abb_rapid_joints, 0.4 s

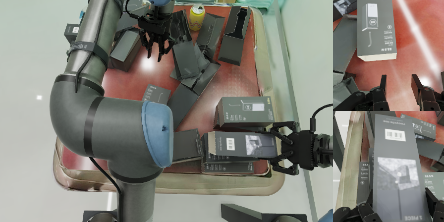R joints -60 -54 -146 -37 117 -55, 294 -175 230, 19 64 -75, 98 -4 22, 69. L joints -96 -133 -50 -114 97 -167, 634 157 168, -45 17 -88, 36 93 -1, 36. Camera 185 105 867, 32 1 -95, 1 -100 0
T_ROB_R: MoveAbsJ [-60.2,-54.1,-145.9,-37.1,117.3,-54.8], vmax, fine, tool0;
T_ROB_R: g_MoveTo 68.8;
T_ROB_L: MoveAbsJ [-96.1,-133.2,-50.5,-114.4,96.6,-167.5], vmax, fine, tool0;
T_ROB_L: g_MoveTo 36.3;

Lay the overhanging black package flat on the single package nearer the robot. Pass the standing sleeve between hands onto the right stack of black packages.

T_ROB_R: MoveAbsJ [-60.2,-54.2,-146.2,-36.7,117.3,-54.8], vmax, fine, tool0;
T_ROB_R: g_MoveTo 87.6;
T_ROB_L: MoveAbsJ [-95.0,-133.2,-59.2,-107.2,96.2,-169.5], vmax, fine, tool0;
T_ROB_L: g_MoveTo 36.7;
